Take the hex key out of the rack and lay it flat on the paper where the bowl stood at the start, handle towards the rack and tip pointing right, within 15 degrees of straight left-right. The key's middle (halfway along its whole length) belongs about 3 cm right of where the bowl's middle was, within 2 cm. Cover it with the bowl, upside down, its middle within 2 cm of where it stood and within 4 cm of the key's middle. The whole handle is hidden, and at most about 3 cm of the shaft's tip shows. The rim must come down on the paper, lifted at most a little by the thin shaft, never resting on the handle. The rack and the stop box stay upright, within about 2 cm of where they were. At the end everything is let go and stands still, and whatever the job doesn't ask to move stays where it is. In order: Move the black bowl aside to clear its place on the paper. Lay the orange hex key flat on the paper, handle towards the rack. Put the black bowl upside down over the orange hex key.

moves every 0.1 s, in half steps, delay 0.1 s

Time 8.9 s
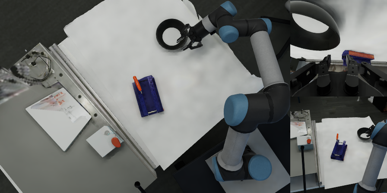C583 R543861362432563463553507416038

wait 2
R486500492499502502500
R443502471497508505500
R389500436492512510500
R346496399488516514500
R329488367484514516500
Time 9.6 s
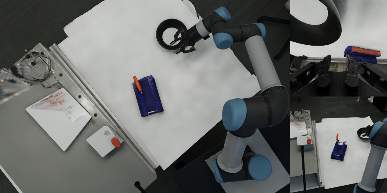C583 R531861356428560465548507413038

R334482345482514520500
R358478339479508521500
R393480354480506516500
R435486398485502510500
R473496449493502505500
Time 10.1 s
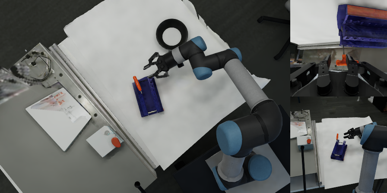C583 R499856324418544464541501409038

R495502484
R500506496
R500506496
R500506496
R500504496
